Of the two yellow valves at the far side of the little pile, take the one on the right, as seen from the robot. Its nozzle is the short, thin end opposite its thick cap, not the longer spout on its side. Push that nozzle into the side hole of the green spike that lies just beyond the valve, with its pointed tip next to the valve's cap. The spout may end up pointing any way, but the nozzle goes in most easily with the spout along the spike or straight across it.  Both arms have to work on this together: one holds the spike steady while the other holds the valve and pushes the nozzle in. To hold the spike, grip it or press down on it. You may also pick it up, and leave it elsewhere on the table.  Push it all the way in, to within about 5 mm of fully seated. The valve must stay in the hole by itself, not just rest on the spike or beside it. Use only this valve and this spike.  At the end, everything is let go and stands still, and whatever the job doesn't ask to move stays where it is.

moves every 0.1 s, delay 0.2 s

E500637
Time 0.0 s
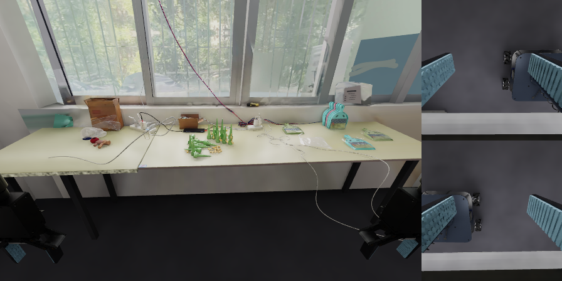C528 R608621316500600501600500502086 L392623316499600499600501500086 E500532

R499501498 E500637
R499501498 L502500500 E500591
E500525
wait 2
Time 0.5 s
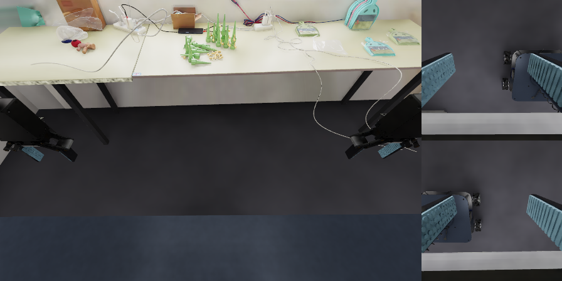C555 R608613313500600501600500502086 L392616313499600499600501500086 E500555

B505500499
B510500499
B515499500
B518499500
B519499500
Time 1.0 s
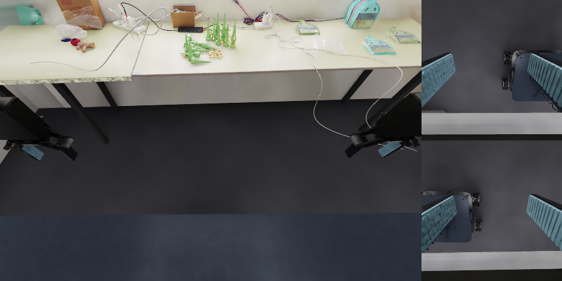C556 R608613313499600501600501502086 L392616313499600499600501500086 E500556

B519499500
B519499500
B519499500
B519499500
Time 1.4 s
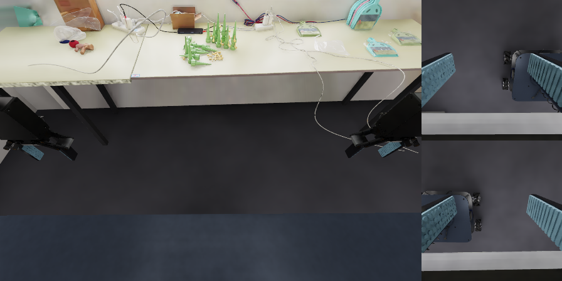C556 R608613313499600501600501502086 L392616313499600499600501500086 E500556

B519499500
B519499500
B519499500
B519499500
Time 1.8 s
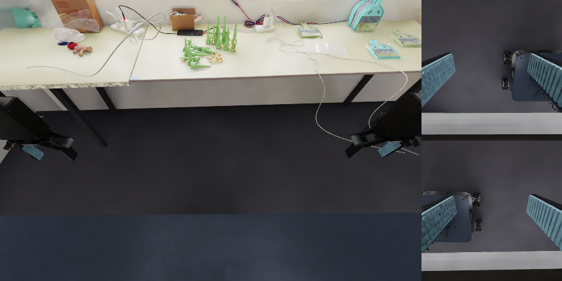C556 R608613313499600501600501502086 L392616313499600499600501500086 E500556

B519499500
B519499500
B519499500
B519499500
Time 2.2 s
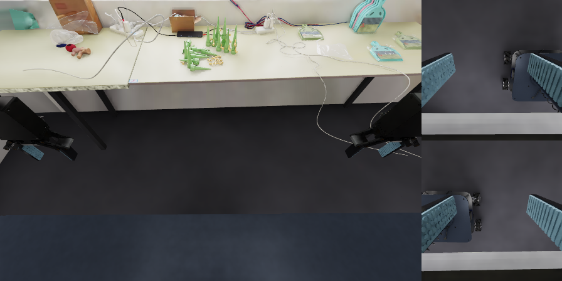C556 R608613313499600501600501502086 L392616313499600499600501500086 E500556

B519499500
B519499500
B519499500
B519499500
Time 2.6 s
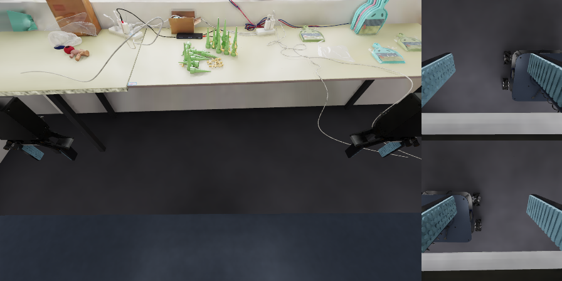C556 R608613313499600501600501502086 L392616313499600499600501500086 E500556

B519499500
B519499500
B519499500
B519499500
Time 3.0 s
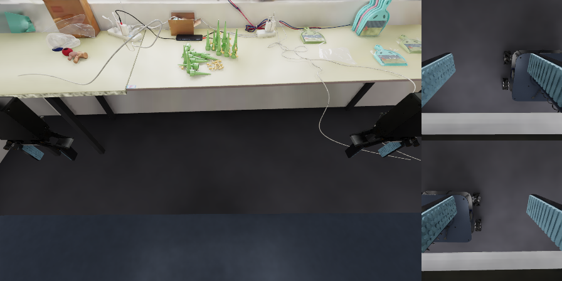C556 R608613313499600501600501502086 L392616313499600499600501500086 E500556

B519499500
B519499500
B519498500
B519498500
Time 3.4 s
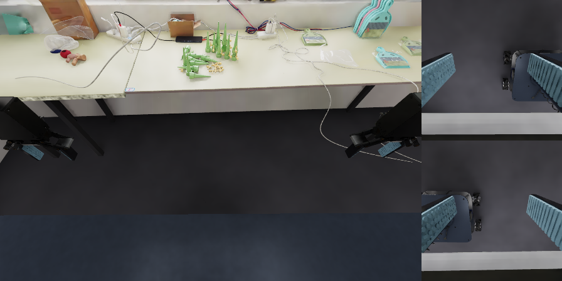C556 R608613313499600501600501502086 L392616313499600499600501500086 E500556

B519499500
B520499500
B520499500
B520499500
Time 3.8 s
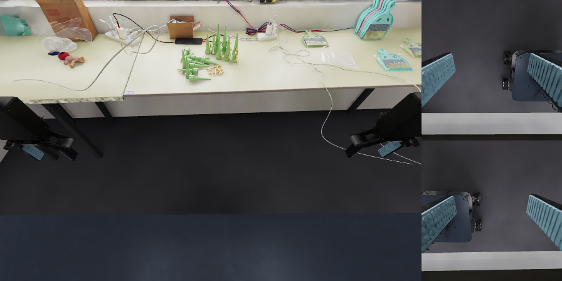C556 R608613313499600501600501502086 L392616313499600499600501500086 E500556

B519499500
B519499500
B519499500
B519499500
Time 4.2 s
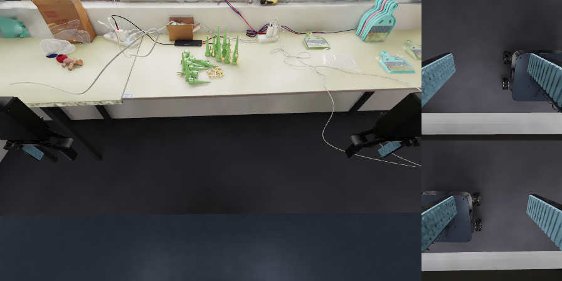C556 R608613313499600501600501502086 L392616313499600499600501500086 E500556

B519499500
B519499500
B519499500
B519499500
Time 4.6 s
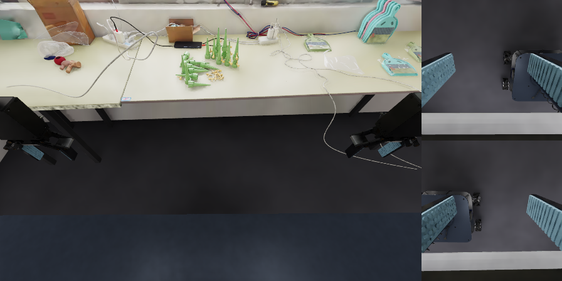C556 R608613313499600501600501502086 L392616313499600499600501500086 E500556

B519499500
B519499500
B519499500
B519499500
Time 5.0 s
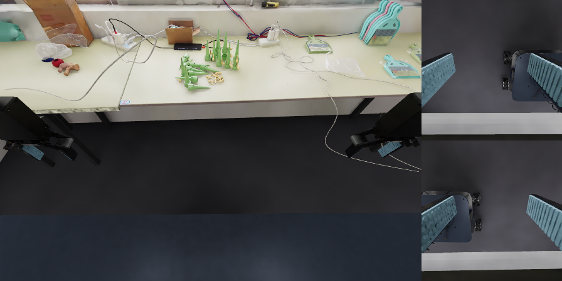C556 R608613313499600501600501502086 L392616313499600499600501500086 E500556

B519498500
B519498500
B519499500
B519499500
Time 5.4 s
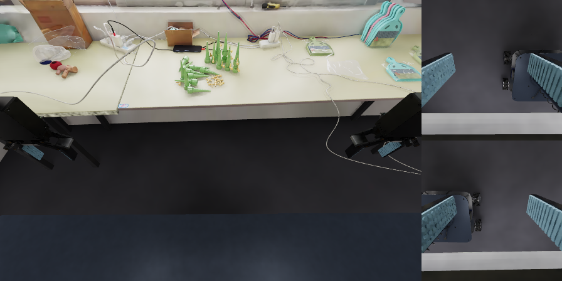C556 R608613313499600501600501502086 L392616313499600499600501500086 E500556

B519499500
B519499500
B519499500
B519499500
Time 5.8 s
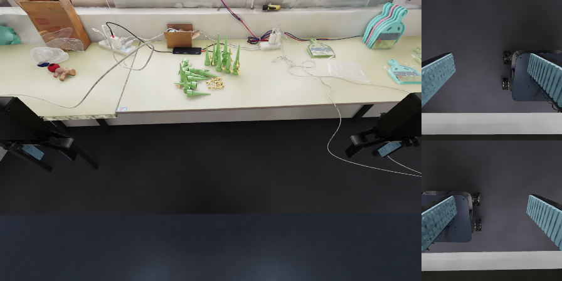C556 R608613313499600501600501502086 L392616313499600499600501500086 E500556

B519499500
B519499500
B519499500
B519499500
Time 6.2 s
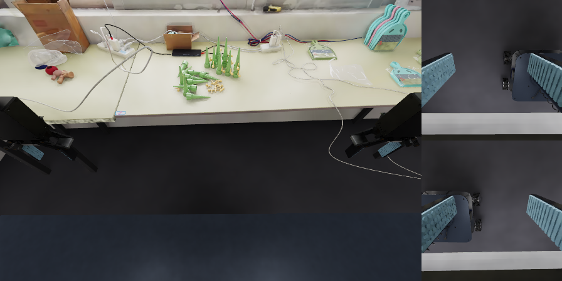C556 R608613313499600501600501502086 L392616313499600499600501500086 E500556

B519499500
B519499500
B519499500
B519499500
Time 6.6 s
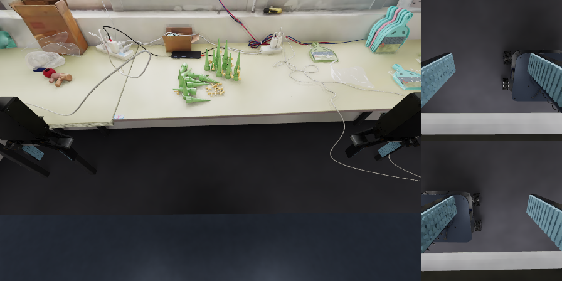C556 R608613313499600501600501502086 L392616313499600499600501500086 E500556

B519499500
B519499500
B519498500
B520498500
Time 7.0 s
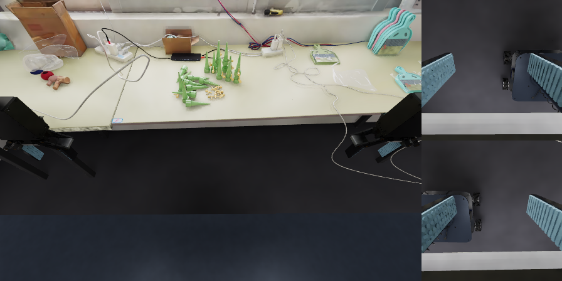C556 R608613313499600501600501502086 L392616313499600499600501500086 E500556

B520499500
B520499500
B519499500
B519499500
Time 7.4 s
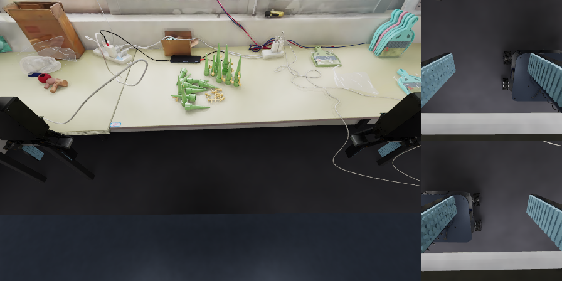C556 R608613313499600501600501502086 L392616313499600499600501500086 E500556

B519499500
B519499500
B519499500
B519499500
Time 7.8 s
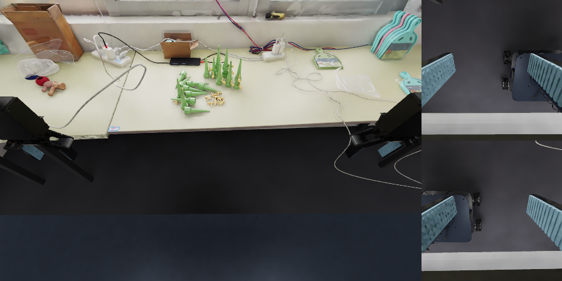C556 R608613313499600501600501502086 L392616313499600499600501500086 E500556

B519499500
B519499500
B519499500
B519499500
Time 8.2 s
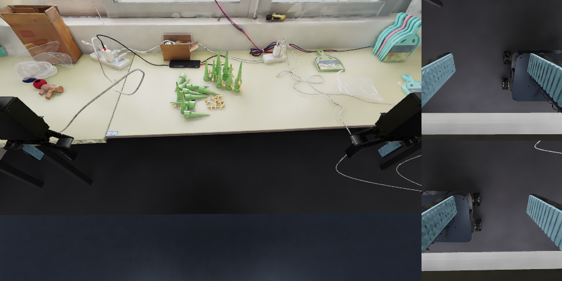C556 R608613313499600501600501502086 L392616313499600499600501500086 E500556

B519499500
B519499500
B519499500
B519499500
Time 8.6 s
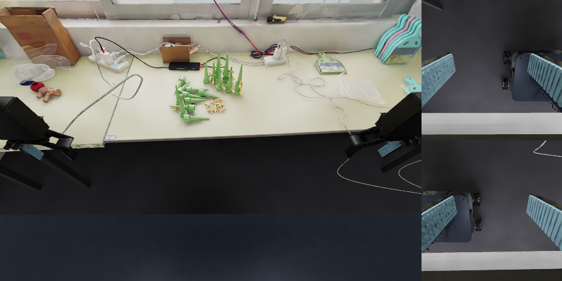C556 R608613313499600501600501502086 L392616313499600499600501500086 E500556

B519499500
B519498500
B519498500
B519499500
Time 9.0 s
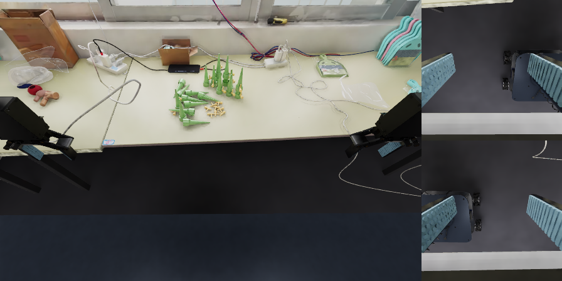C556 R608613313499600501600501502086 L392616313499600499600501500086 E500556

B519499500
B519499500
B519499500
B519499500
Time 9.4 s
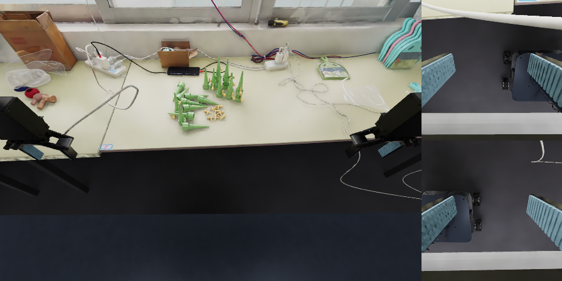C556 R608613313499600501600501502086 L392616313499600499600501500086 E500556

B519499500
B519499500
B520499500
B520499500
